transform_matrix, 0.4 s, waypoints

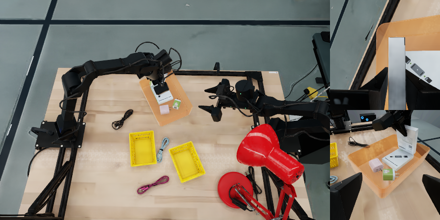R 139 -156 153, 31 86 -40, 94 -33 0, 79. L 273 52 118, 42 -22 -88, -86 -42 -30, 16. Camera -336 7 1023, 43 1 -90, 2 -100 0
right matrix: 0.133 0.943 0.306 0.139 0.381 -0.334 0.862 -0.156 0.915 0.002 -0.404 0.153; gripper: 0.079
left matrix: 0.306 -0.856 0.416 0.273 -0.881 -0.421 -0.219 0.052 0.362 -0.299 -0.883 0.118; gripper: 0.016

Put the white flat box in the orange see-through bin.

right matrix: 0.131 0.943 0.306 0.139 0.381 -0.333 0.862 -0.156 0.915 0.003 -0.403 0.153
left matrix: 0.304 -0.855 0.420 0.273 -0.878 -0.422 -0.223 0.052 0.369 -0.301 -0.879 0.111; gripper: 0.001
